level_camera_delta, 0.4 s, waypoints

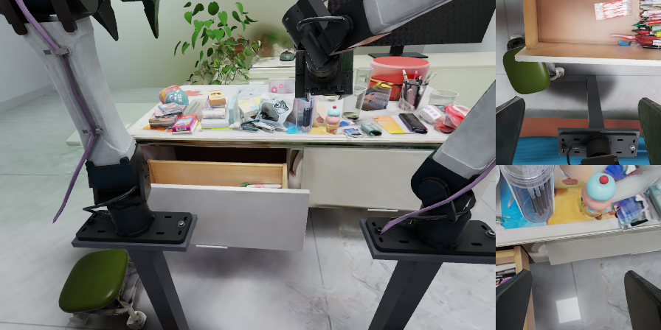R 177 199 619, 28 45 85, 96 -10 -26, 69. L -245 42 618, 4 87 48, 100 0 -7, 87. Camera 819, -2 54 84, 100 4 0

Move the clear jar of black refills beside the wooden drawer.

R459541549548520493499
